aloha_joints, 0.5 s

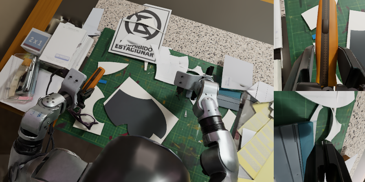R joints -75 -15 52 47 -29 23 47, 425 -50 36, 52 12 -85, 83 17 53, 0. L joints 12 40 44 -46 -49 77 -12, 206 268 85, 70 -8 -71, -12 -99 0, 30. Camera 98 30 718, 26 14 -96, 47 -88 0
[0.217, 0.691, 0.769, -0.810, -0.850, 1.348, -0.215, 0.37, -1.318, -0.261, 0.910, 0.823, -0.511, 0.397, 0.817, 0.00]

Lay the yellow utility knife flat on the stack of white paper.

[0.482, 0.627, 0.931, -0.665, -0.757, 1.076, -0.404, 0.00, -1.323, -0.258, 0.911, 0.831, -0.512, 0.393, 0.815, 0.00]
